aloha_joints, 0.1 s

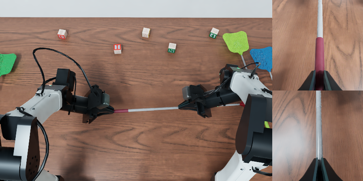R joints -8 109 65 -63 -53 -111, 290 -162 103, -5 82 -57, 100 6 0, 7. L joints -5 99 50 -35 58 77, 277 91 102, 1 -84 -54, -100 -6 8, 12. Camera 3 -16 893, 41 2 -91, 1 -100 -2
[-0.082, 1.725, 0.879, -0.617, 1.020, 1.346, 0.13, -0.147, 1.900, 1.132, -1.100, -0.929, -1.941, 0.07]

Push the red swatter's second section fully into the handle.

[-0.139, 1.710, 0.865, -0.542, 1.030, 1.197, 0.08, -0.138, 1.905, 1.138, -1.106, -0.934, -1.947, 0.02]
